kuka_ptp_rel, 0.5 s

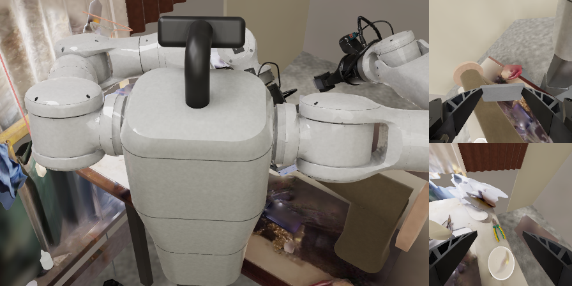R joints -32 4 17 -118 72 28 10, 446 -282 284, 64 38 -66, 58 -81 9, 89. L joints 20 -76 -8 -102 -19 -4 -69, 163 -176 288, -56 -48 -67, -24 87 -43, 83. Camera -574 -55 1093, 69 4 -72, 6 -100 0

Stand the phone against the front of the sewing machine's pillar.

R: PTP_REL {A1 0.12, A2 1.78, A3 0.09, A4 -0.15, A5 -3.49, A6 -4.70, A7 5.19}
L: PTP_REL {A1 -0.29, A2 3.47, A3 -1.44, A4 1.33, A5 -4.16, A6 -2.99, A7 1.54}
L: GRIP(68.1)
